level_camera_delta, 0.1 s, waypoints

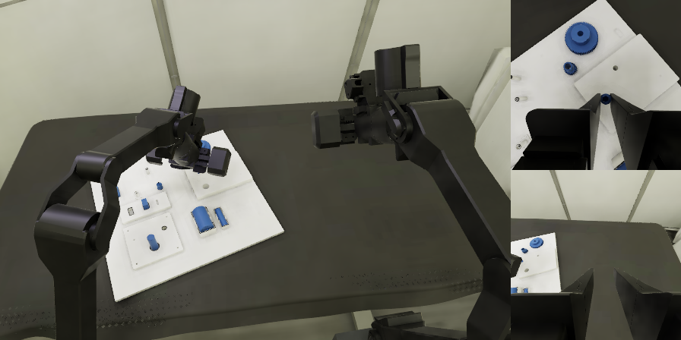R 178 436 499, -11 65 75, 99 0 15, 24. L -146 637 580, 10 90 42, 97 0 -23, 10. Camera 707, 0 75 66, 100 0 0

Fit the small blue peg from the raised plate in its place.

R500500500498500500499 L487500479500503500497
